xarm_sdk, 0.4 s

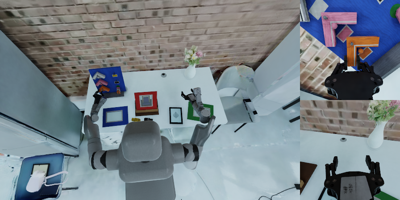R 465 -343 220, 94 21 -28, 22 -98 1, 70. L 606 367 88, 99 -13 0, -10 -71 -69, 22. Camera -121 -28 1220, 47 -2 -88, -7 -100 -1
right.set_servo_cartesian([464.8, -342.8, 219.9, 178.0, -73.6, 14.7])
right.set_gripper_position(850)
left.set_servo_cartesian([605.9, 366.9, 88.2, -90.2, -46.0, -97.6])
left.set_gripper_position(262)

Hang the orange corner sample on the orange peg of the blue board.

left.set_servo_cartesian([612.4, 365.6, 82.5, -90.3, -46.1, -97.6])
left.set_gripper_position(0)
